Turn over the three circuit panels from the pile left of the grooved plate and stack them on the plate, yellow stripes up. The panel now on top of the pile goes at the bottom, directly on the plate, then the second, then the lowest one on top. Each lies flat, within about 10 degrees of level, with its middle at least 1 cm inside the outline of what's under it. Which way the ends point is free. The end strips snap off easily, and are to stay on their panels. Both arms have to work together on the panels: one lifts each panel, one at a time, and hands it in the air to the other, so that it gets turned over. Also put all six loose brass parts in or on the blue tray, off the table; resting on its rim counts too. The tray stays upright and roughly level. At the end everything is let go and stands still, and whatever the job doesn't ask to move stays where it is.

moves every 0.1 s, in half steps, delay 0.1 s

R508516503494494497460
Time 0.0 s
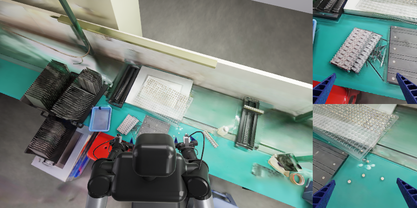C567 R546801313490558581599499513104e561738195 L438803313515559579599497484104e420739196

R517532506485488495460
R523540514479482492460
R526542516477478490460
R526542520477478490465
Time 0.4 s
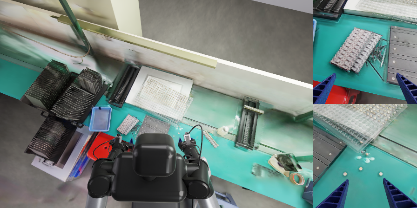C567 R549807314486566574598498521059e570740201 L438803313515559579599497484104e420739196

R526544520477478488480
R524544522477478488494
R522544522475478490500
R518540522477478492500
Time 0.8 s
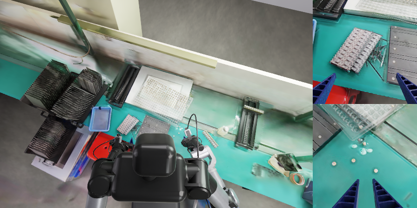C567 R554816317480579558593496537024e587743218 L438803313515559579599497484104e420739196

R516534521481482492500
R511528515485486493500
R505514510492492497500
R507512507494494497500
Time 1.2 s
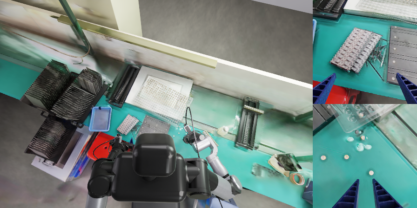C567 R557824321478588542586498550024e594744235 L438803313515559579599497484104e420739196

R505516508494494497500
R505514508494494497500
R503512506494496499500
R505510506496496498500
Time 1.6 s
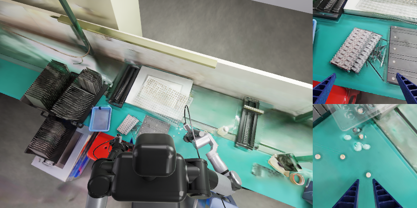C567 R558826322478590538584498554024e595745240 L438803313515559579599497484104e420739196

R505510506496496498500
R502510504494496499500
R503510506494496499500
R502506504
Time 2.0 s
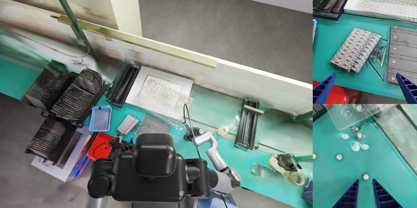C567 R558828324478592533583500556024e595745244 L438803313515559579599497484104e420739196

hold
hold
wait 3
R498504500
R496508500
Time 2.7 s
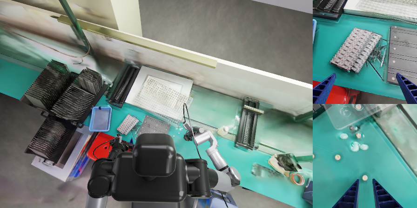C567 R559829324478592532582500557024e595745245 L438803313515559579599497484104e420739196

R496510502
R496510504
R496510504
R498506502
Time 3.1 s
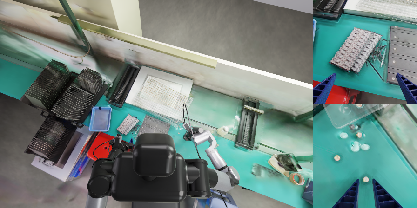C567 R558831324478592532582500557024e594746245 L438803313515559579599497484104e420739196

hold
hold
hold
R500500502502500498476
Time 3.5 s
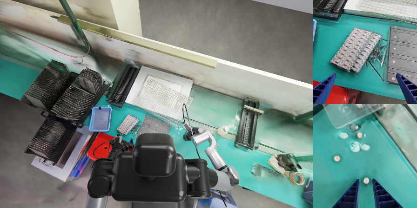C567 R558831324478592532582500557024e594747246 L438803313515559579599497484104e420739196

R500500502502500498476
R496500498500500500489
R498500498500500500493
R498500498500500502493
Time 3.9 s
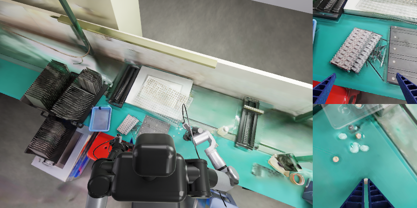C567 R558831325479592533582499557008e594747246 L438803313515559579599497484104e420739196

R498500498498500502493
hold
hold
hold
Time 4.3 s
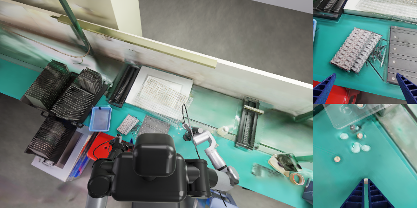C567 R558831324478592532582500557008e594747246 L438803313515559579599497484104e420739196

hold
R488482503
R474466504502498500493
R455462510504494502493
R441468510502494502493
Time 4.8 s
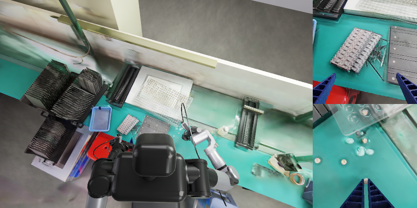C567 R554827325478592532582500558008e593747247 L438803313515559579599497484104e420739196

R431474509502492502493
R429476509504492502493
R429482509504494504493
R427484509502492504493
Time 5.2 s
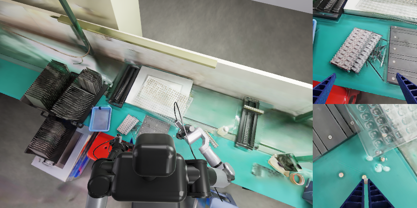C567 R541822327475591533579499561008e590751251 L438803313515559579599497484104e420739196

R429486509502492502493
R429486511502492502493
R427488509502494504493
R429490509502494504493
